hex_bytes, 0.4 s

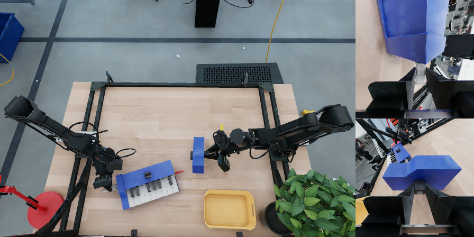R 118 926 253, -84 53 -13, 10 37 92, 22. L -308 963 117, 23 63 -74, 19 -77 -61, 20. Camera 1013, -1 91 42, 100 2 0

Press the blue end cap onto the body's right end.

7B877D8A988F7EA5F7DD9800800800800800800E9E
